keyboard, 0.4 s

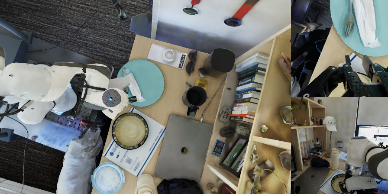R -112 1240 71, 6 100 2, 99 -6 16, 29. Camera 1367, -1 100 8, 100 1 0

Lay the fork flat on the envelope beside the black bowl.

> d1 f9 w45 e2 j1 x4
